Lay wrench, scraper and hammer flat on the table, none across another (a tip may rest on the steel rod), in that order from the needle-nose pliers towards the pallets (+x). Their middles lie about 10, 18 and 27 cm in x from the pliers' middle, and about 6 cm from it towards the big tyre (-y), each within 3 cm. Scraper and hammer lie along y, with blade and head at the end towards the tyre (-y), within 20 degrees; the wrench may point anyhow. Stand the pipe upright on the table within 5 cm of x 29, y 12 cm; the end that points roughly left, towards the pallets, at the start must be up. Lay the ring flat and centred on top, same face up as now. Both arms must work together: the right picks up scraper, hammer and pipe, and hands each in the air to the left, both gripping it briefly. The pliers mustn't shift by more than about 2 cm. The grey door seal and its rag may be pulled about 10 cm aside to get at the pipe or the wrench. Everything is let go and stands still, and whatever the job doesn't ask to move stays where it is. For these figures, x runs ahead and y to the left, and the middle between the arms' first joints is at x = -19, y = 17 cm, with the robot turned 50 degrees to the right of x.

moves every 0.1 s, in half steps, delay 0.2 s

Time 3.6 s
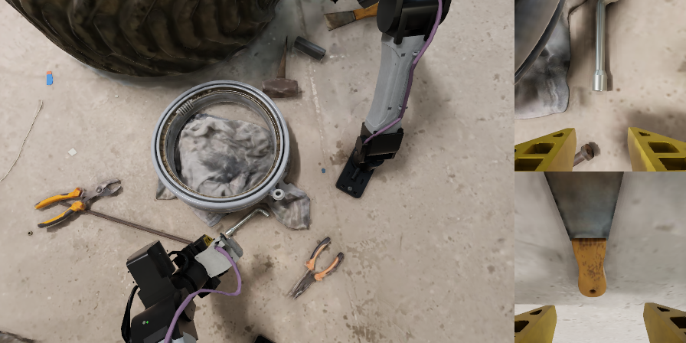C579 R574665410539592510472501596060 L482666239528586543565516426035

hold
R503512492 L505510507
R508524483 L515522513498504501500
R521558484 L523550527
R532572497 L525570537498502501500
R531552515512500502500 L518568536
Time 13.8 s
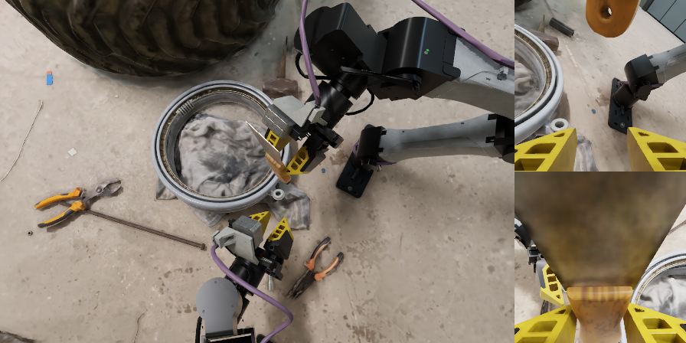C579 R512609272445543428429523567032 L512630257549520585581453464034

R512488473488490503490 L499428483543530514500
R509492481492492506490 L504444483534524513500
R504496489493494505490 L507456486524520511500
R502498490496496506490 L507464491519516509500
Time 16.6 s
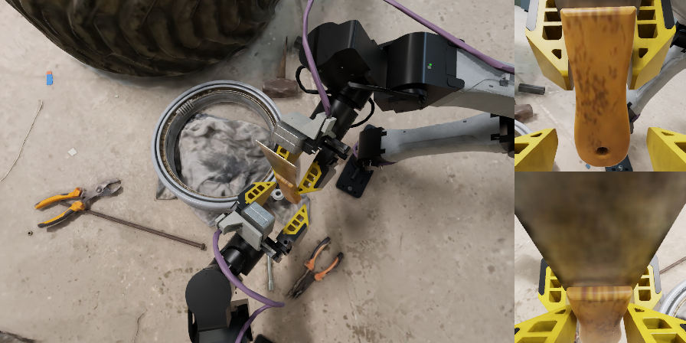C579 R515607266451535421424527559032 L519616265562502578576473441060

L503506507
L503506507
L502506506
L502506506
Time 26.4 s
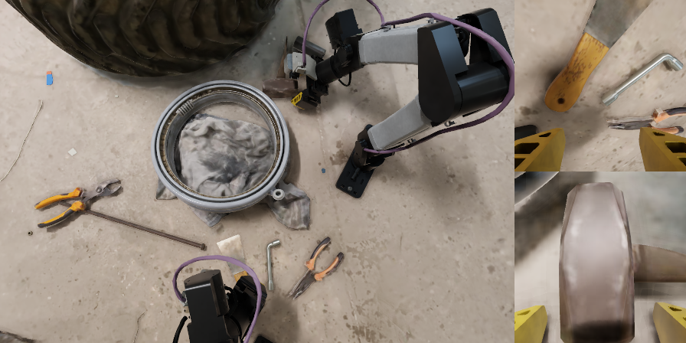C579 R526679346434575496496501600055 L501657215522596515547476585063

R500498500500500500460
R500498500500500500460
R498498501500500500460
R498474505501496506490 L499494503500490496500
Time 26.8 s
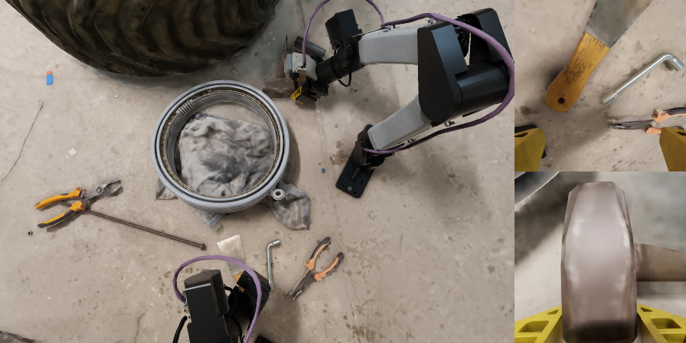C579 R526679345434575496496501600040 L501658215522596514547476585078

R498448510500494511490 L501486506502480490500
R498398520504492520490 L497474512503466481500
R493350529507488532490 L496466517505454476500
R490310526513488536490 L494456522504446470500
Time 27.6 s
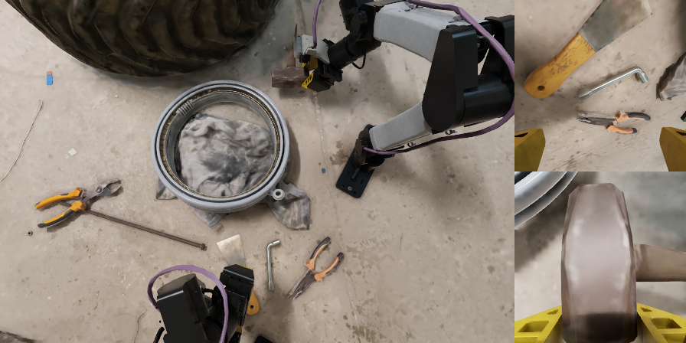C579 R531658348439579494494503600040 L497648220531591529505469595078

R431348356500462496490 L491440519506440458500
R435376350504466494490 L488436518508442457500
R442392362509472496490 L487432516508442457500
R452402384519482503490 L489438514508448459500
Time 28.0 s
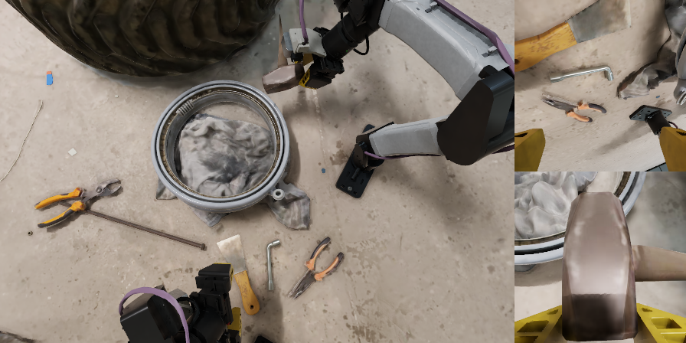C579 R524645330453586481472506596040 L493641222535585539474468591078

R452406399526488509490 L490442511508454464500
R458408407527492517490 L494450507509464470500
R462410412527494523490 L496456506509472474500
R464412417526496530490 L500466504509480481500
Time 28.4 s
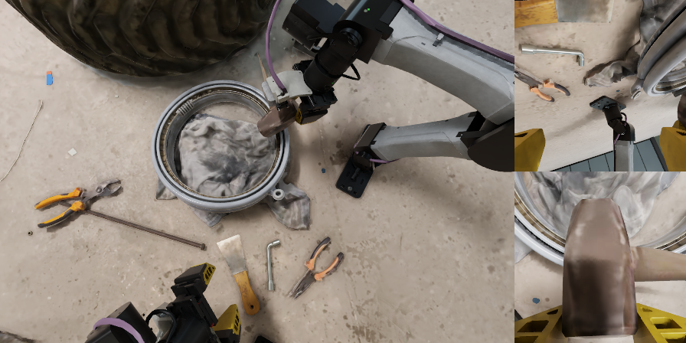C579 R522642306474595483455503589040 L489633224536578552445473579078

R463412420524498535490 L501472502506486484500
R455410417520498541490 L503478501507492491500
R445406413515500550490 L503480501506494493500
R430406395508498558490 L505486502507498495500
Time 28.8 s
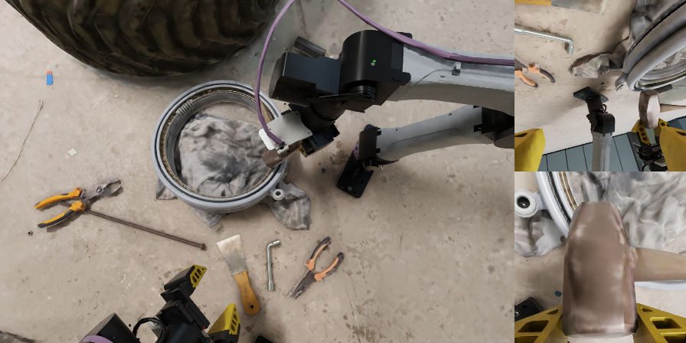C579 R524641293480598492445495583040 L488630225536575555438475574078

R418408381500498561490 L504488500507498495500
R402420359491498560490 L504490500506500498500
R388430342484498559490 L504490500506500498500
R381436347478502560490 L506492499
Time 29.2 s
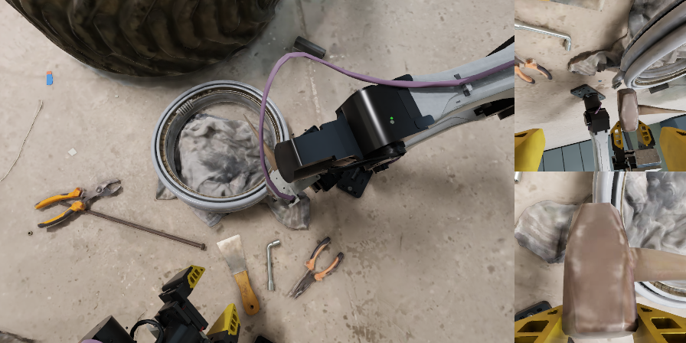C579 R524640275478597499433485573040 L488630225537574556437476573078

R382432353472504562490 L504494500
R389424376470508561490 L503496501
R399416393469508559490
R408408413469510555490
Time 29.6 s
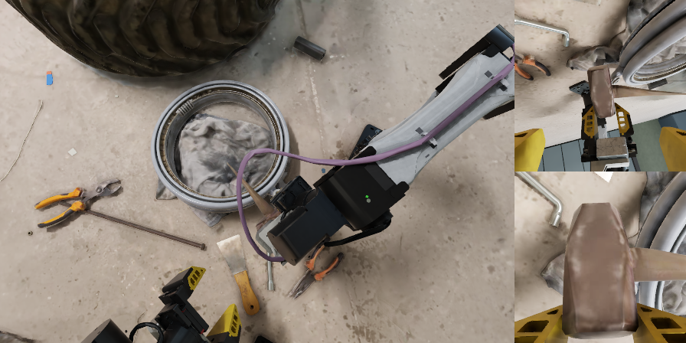C579 R519647256474597499428481567040 L489629225537573558437475573078

R415404426470510552490
R420400441472510551490
R423400448471508550490
R424398456471508550490
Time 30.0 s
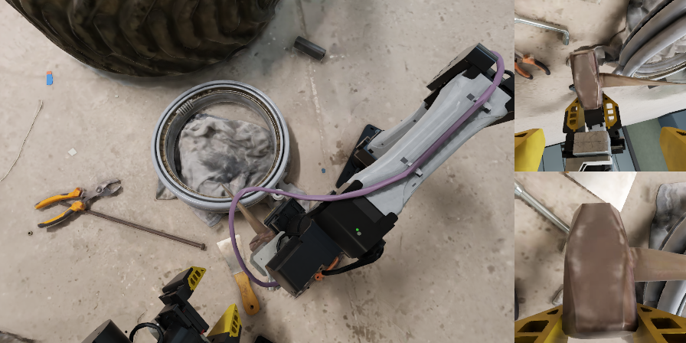C579 R516649249471596498429480567040 L489629225538572558436475573078

R426398460472508547490
R426398460472508547490
R429398461472508547490
R429398461472508547490
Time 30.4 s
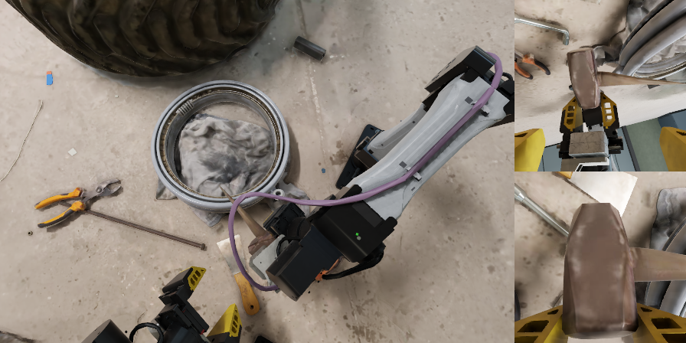C579 R516649248471596498429480567040 L489629225538572558436475573078

R427396462472508547490
R430400460472508547490
R439412465474506542490
R453430472478504534490
R467450479484502522490
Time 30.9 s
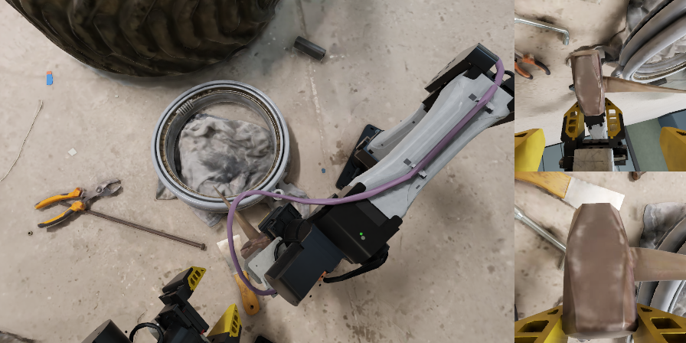C579 R511643246461592495432476570040 L489629225538572558436475573078

R478470484489502514490
R485486485492500508490
R489496490493500505490
R492498491
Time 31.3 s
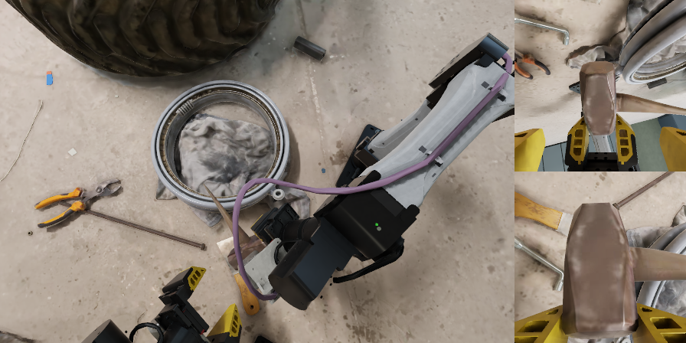C579 R508637244453588490435474572040 L489629225538572558436475573078

R495500493
R496502495
hold
R500504500
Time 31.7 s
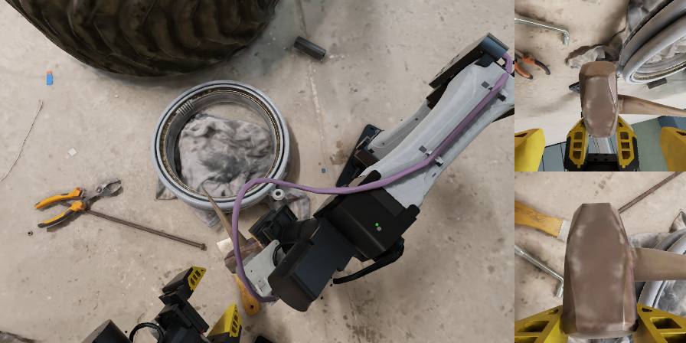C579 R507636243452587489436474572040 L489629225538572558436475573078

R502506499
R503506501
R503506501
R503506501 L498512512503496501500
R504506500 L498522525507494501500
R504506500 L507546536506494499500
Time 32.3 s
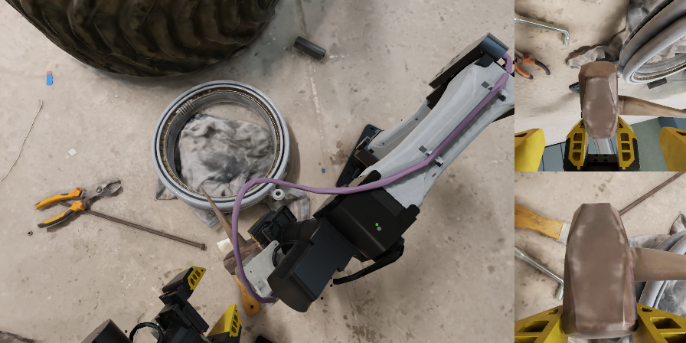C579 R507636243451587488436474572040 L488629225537572558436474573078

R503506501 L516560543508494499500
R503504501 L519554540507494501500
R503504501 L516544537506494504500
R504504500 L509526531507494506500
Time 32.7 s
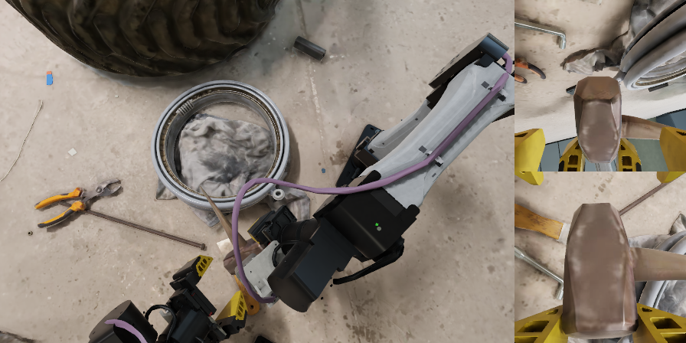C579 R507636243451587488436474572040 L492638230539571558435477572078

R503504501 L505520526507496506500
L502514519504496505500
L504514514
L504512509
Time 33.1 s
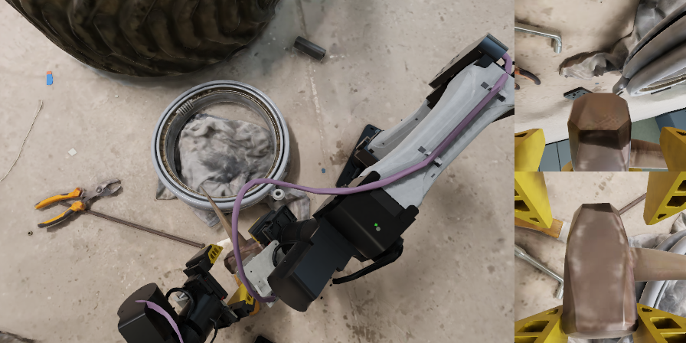C579 R507637243452587488436474572040 L494642234538570560435475571078

L504514505
L501510502
L500508500
L499508498
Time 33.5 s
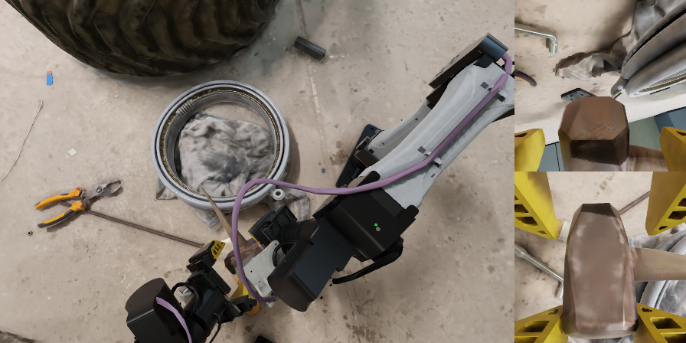C579 R507637243452587488436474572040 L495643236538570561434474571078

L501508497
L501506497
L501506497
L501504497
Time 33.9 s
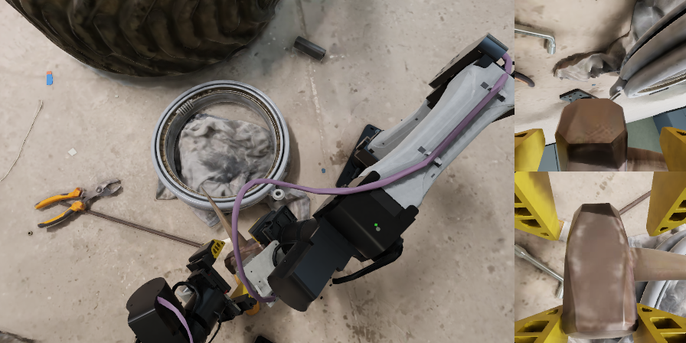C579 R507637243452587488436474572040 L495644236537570561434474571078

L499500498
hold
hold
hold
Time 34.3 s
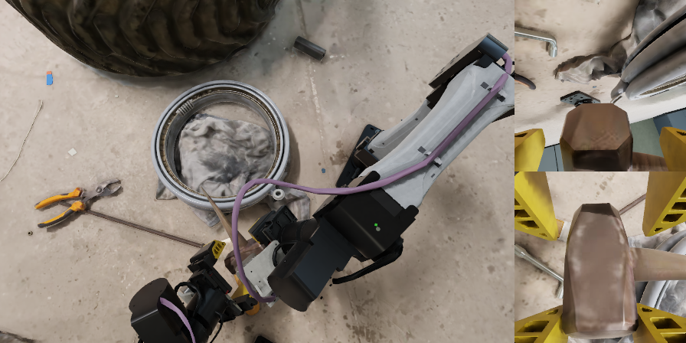C579 R507637243452587488436474572040 L495644235537571561434474570078

hold
L501502502499502498460
L502504504499502498460
L502504504499502498460
L500502504500500500460
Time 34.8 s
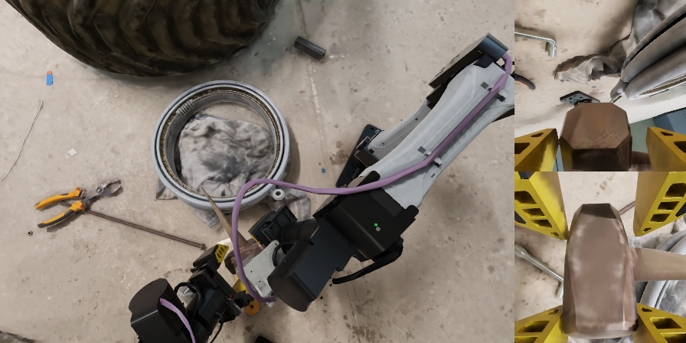C579 R507637243452587489436474572040 L495644235537571560434474571041

L500502504500500500460
L500502504500500500460
L500502504
L500502504
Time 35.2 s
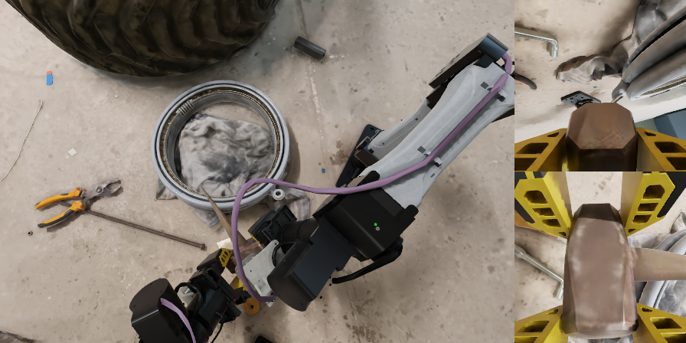C579 R507637243452587489436474572040 L495644235537571560434474571041

L500502504
hold
hold
hold
R500498496
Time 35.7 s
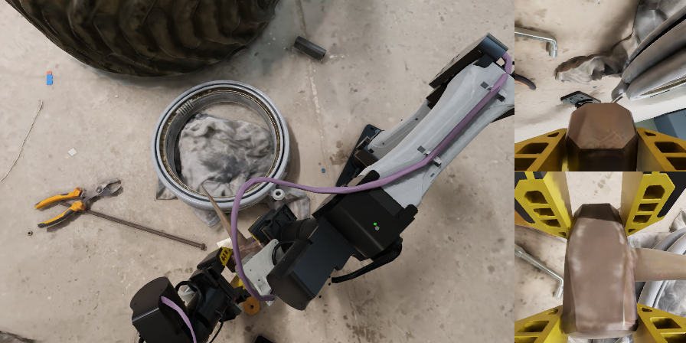C579 R507637244452587489436474572040 L495645236537571560434474571041

R500498496500500500534
R500498496500500500534
R501500497500500500530
R523546518516498482500 L505466511514504496490
R535590531530498469500 L509434531531508495490
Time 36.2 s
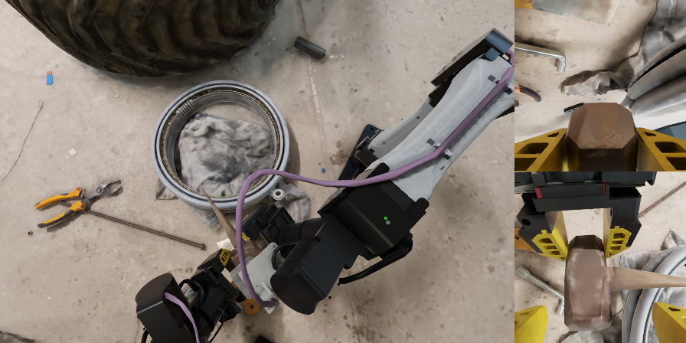C579 R502625239440577478440475576073 L494653231534579551432483572041

R536596532531498467500 L510430537535508496490
R536582532528498470500 L511432536533508495490
R532554530522498475500 L501448523529512496490
R527526523514498483500 L493474509523516497490
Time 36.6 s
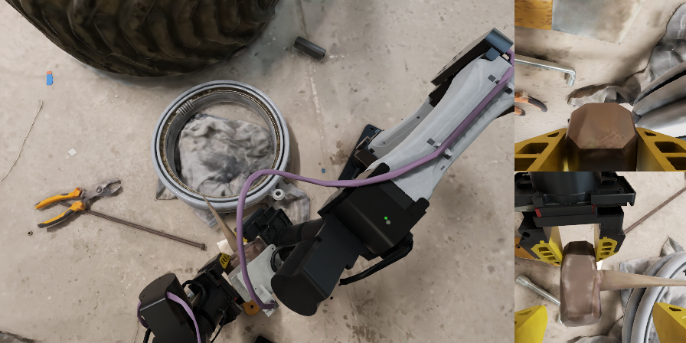C579 R503633240445582483438474574073 L494651232531578554433479571041

R521514517509500490500 L489502496515528509490
R515508513506500493500 L488522488509536520490
R508504508 L494530487506548530490
R504500505 L496538486502554534490
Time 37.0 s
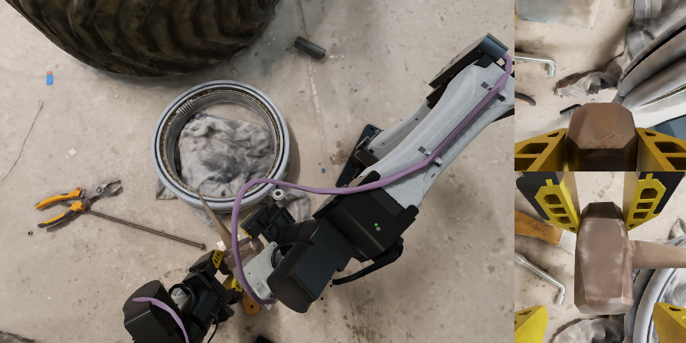C579 R506636242450586488436474573073 L490647234530574560440466572041

L494538485500558539490
L491538484499558542490
R504484509500502500500 L490538482497558543490
R510470518501502497500 L492542482492558541490
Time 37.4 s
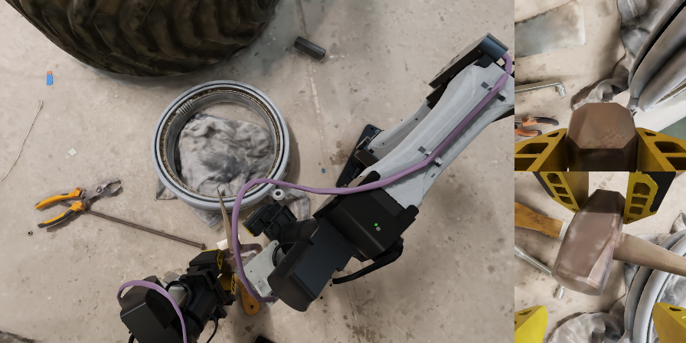C579 R507637243452587489436474572073 L488650234530577556468453582041

R491468545500510496500 L493544479489560540490
R467462569498516496500 L494546476486560539490
R447472599498524496500 L497546473486562539490
R444480612499524494500 L500546470484562538490
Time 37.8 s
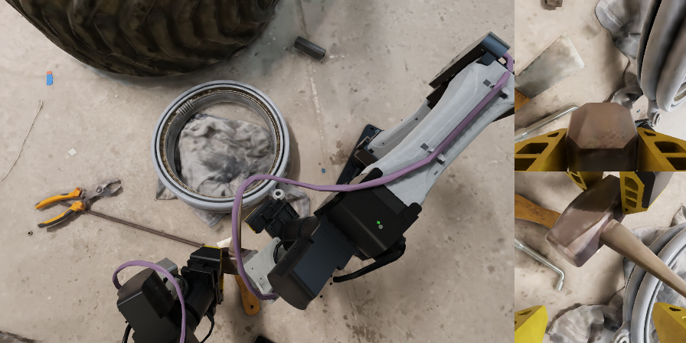C579 R506635248455589492438475575073 L485652235525582551503447585041

R443486625503526497500 L507544466483570536490
R439494642507530497500 L521542463481578532490
R456498626504524494500 L514544461479572531490
R457498641509526496500 L511548456478578534490
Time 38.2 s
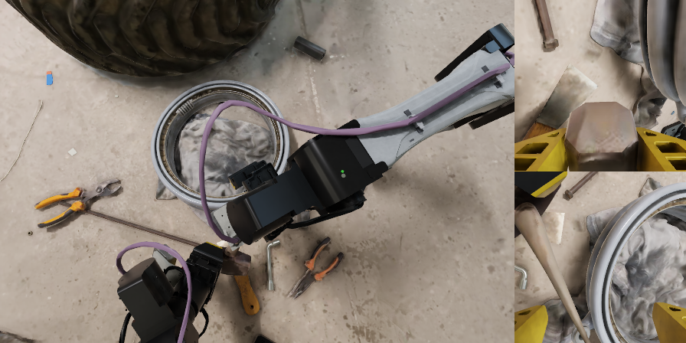C579 R498635264460591494449483584073 L481654236519587546533450580041

R465504641507526495500 L513550451472574530490
R474506625502520495500 L503550453470570531490
R482510619498518494500 L494546457470566532490
R488514618496518495500 L492544456471566534490
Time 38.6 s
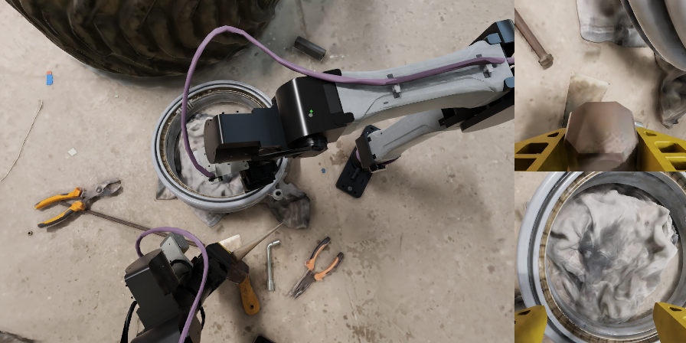C579 R493636289462593505466481592073 L482656235518590539568460562041

R499516618494518496500 L493544453470568532490
R504520616495516498500 L493546449466568532490
R513526614493516499500 L491548445463568531490
R519532614493516499500 L489548444462568532490
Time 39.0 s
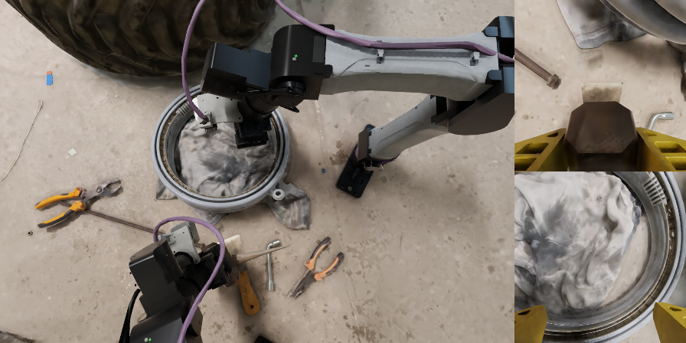C579 R493638313466594509483485597073 L481658237514593533591475533041

R528536610491516500500 L488546442462568532490
R532536608492516501500 L487544440460570533490
R541538604491516504500 L486542438457570532490
R546538602491516504500 L484542437455570533490
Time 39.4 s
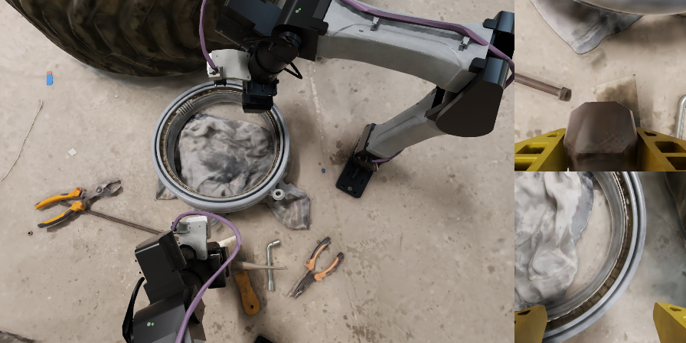C579 R500643332469595510499489599073 L480659237509596527599489503041

R556540598492518506500 L483542435453570533490
R558538595494516507500 L479542433453570533490
R567540589495516509500 L479540431451572532490
R572540584495516509500 L476538430449572533490
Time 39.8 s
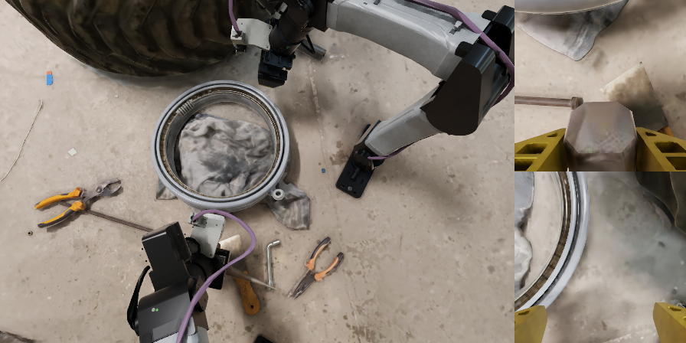C579 R510648347470595511513492599073 L479661238505597523597500475041

R577542578496518511500 L473536429447572534490
R582542573496518511500 L473534429447574534490
R587542565497518512500 L473534427445572535490
R592540561497518512500 L472532425443572534490
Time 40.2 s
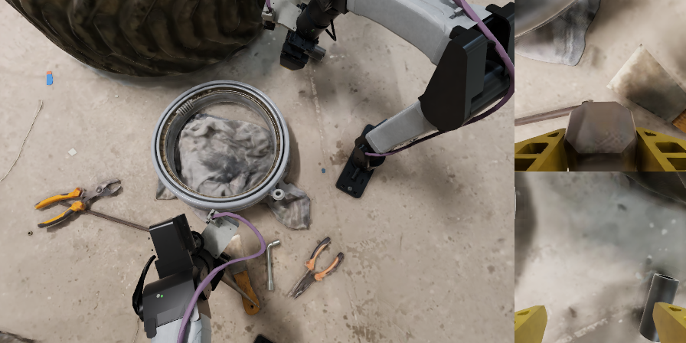C579 R525654361470594514529496596073 L478662238501599517583509445041

R585538546498516512500 L471532423443566534490
R579534536498512512500 L469528424444560531490
R561528524500508511500 L468526422446550530490
R549524518500506511500 L468524422447540529490
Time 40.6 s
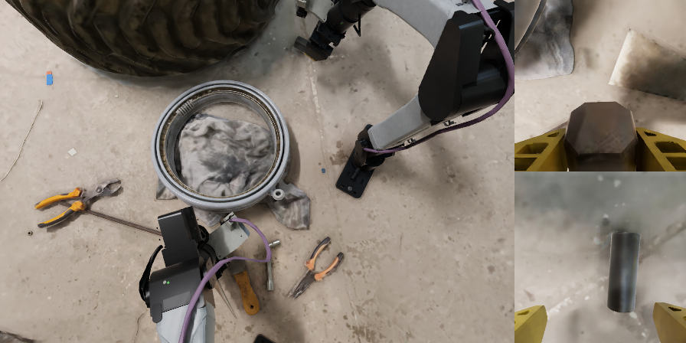C579 R541660370469593517544499590073 L478663239497599512562512422041

R533520510500504509500 L468522422450530526490
R522516506500502509500 L470522421450524526490
R510512502499498507500 L470522421452518525490
R504510500498498505500 L470522421454512524490
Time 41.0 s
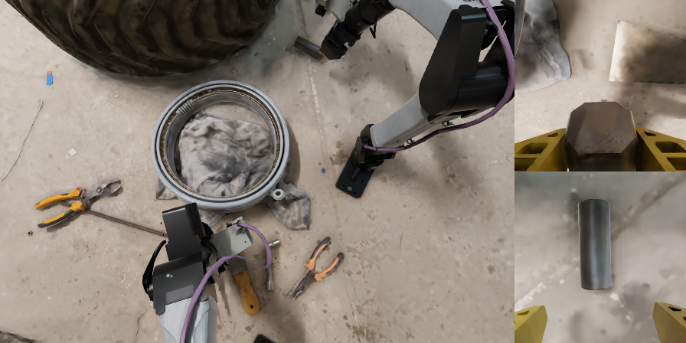C579 R549662372467593519550499587073 L478664239495599510549511414041

R499508498498496505500 L470522421456510524490
R497508497 L470522421456506524490
R497508497 L470520421456506524490
R497508497 L471520423458504523490
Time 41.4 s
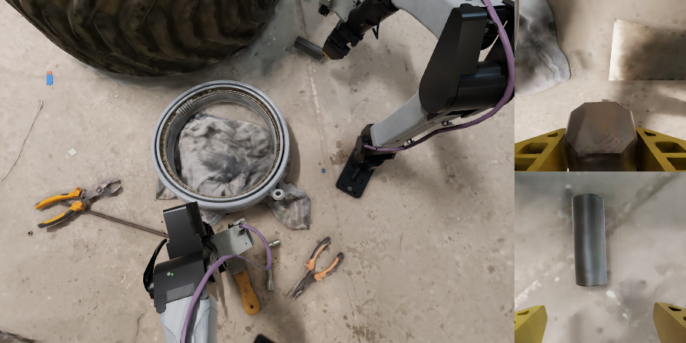C579 R550663373467592519550500587073 L477664239494599508545510411041

R497508497 L473514429463502520490
R499508498 L476506439469502518490
R499504498 L478504449475500517490
L481504456478500514490
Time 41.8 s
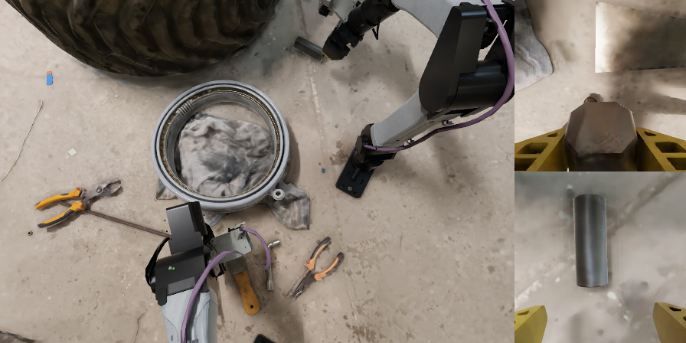C579 R550664372465592518549501587073 L476666236491600501543505410041

L482504464483498512490
L486504473487498510490
L490504482491498508490
L493502490495498504490
